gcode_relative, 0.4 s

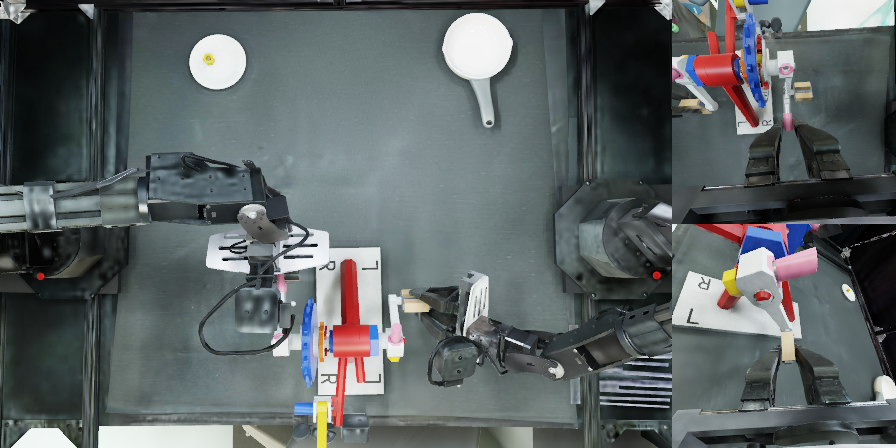R -97 -121 86, 28 76 -58, 90 0 43, 16. L -59 82 155, -47 -2 -88, -2 100 -1, 13. Camera -21 -3 832, 6 1 -100, 0 -100 -1

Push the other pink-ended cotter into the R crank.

T1 G91 G1 X20.3 Y1.1 Z55.0 A0.0 B0.0 C0.1 S14.8
T2 G91 G1 X0.0 Y0.0 Z0.0 A0.0 B0.0 C0.0 S0.0
